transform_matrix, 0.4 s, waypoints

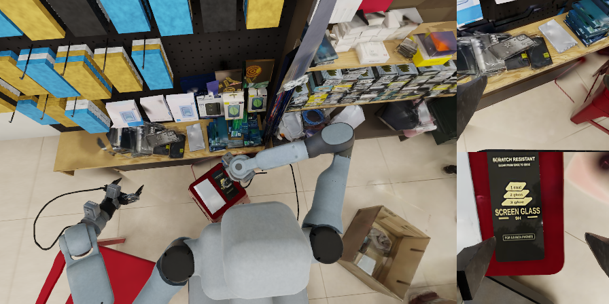R 309 22 335, 5 10 -99, 53 -85 -6, 85. L 305 458 522, 75 -30 -59, -39 -92 -3, 101. Camera 52 55 1445, 35 -2 -94, -10 -100 -1
right matrix: 0.846 0.531 0.047 0.309 0.525 -0.845 0.100 0.022 0.092 -0.060 -0.994 0.335; gripper: 0.085
left matrix: 0.534 -0.387 0.752 0.305 -0.249 -0.922 -0.297 0.458 0.808 -0.029 -0.588 0.522; gripper: 0.101

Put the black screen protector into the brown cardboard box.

right matrix: 0.853 0.521 -0.005 0.307 0.521 -0.853 0.004 0.070 -0.002 -0.007 -1.000 0.298; gripper: 0.084
